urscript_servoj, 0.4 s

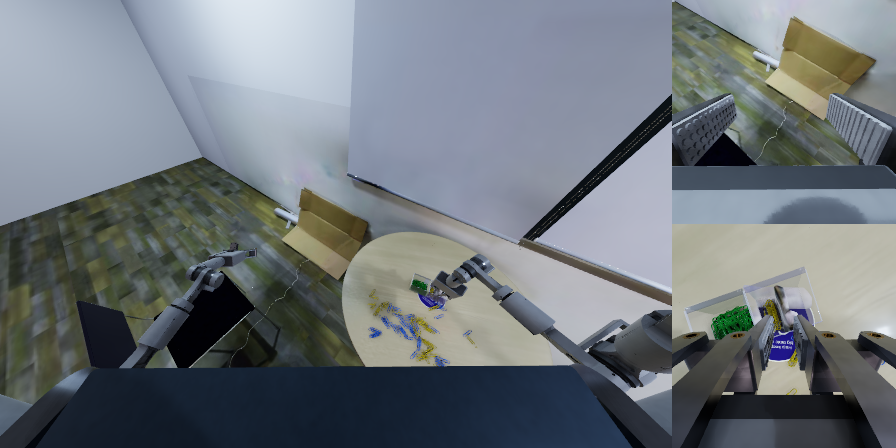R joints -93 76 81 -102 9 80 75, 448 -469 91, 29 -26 -92, -72 -69 -3, 20. L joints 74 103 -93 -80 8 42 -19, 615 426 184, 76 -3 -65, -1 -100 3, 81. Torso joints 307. Base. Camera 59 -2 904, 71 0 -70, -1 -100 -1
servoj([-1.6194, 1.3229, 1.4129, -1.7775, 0.1644, 1.3980, 1.3067]) # right
rq_move(192) # right
servoj([1.2948, 1.8028, -1.6304, -1.3887, 0.1444, 0.7338, -0.3376]) # left
rq_move(0) # left
set_torso([0.307])
set_base([0.000, 0.000, 0.0000])

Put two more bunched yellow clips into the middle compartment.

servoj([-1.6022, 1.4334, 1.6120, -1.6642, 0.2669, 1.5418, 1.4188]) # right
rq_move(178) # right
set_base([0.000, 0.000, -0.0001])
